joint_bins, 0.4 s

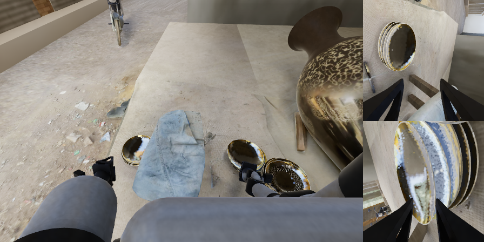R joints 0 7 -4 -41 110 -9 -15, 499 -285 97, 77 -25 -58, -56 16 -81, 31. L joints 37 31 21 -107 115 16 5, 424 371 253, 90 0 -44, 44 0 90, 49. Torso joints 178. Base. Camera 62 61 901, 69 0 -72, 0 -100 0

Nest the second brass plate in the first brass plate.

130 129 126 122 128 127 130 224 128 128 128 128 128 128 128 144 128 128 128 128
